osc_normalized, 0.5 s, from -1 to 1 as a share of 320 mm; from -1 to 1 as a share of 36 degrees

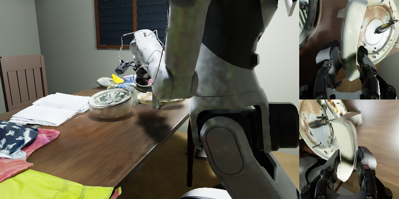R 336 -460 113, 18 46 -87, -3 -88 -47, 33. L 347 -107 116, 29 -47 -83, -2 -87 49, 31. Camera -191 800 332, 47 -85 -25, -87 -49 0

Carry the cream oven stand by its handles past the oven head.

[0.011, -0.030, 0.215, -0.008, 0.003, -0.162, 1.00, 0.121, -0.039, 0.217, -0.002, 0.004, -0.159, 1.00]
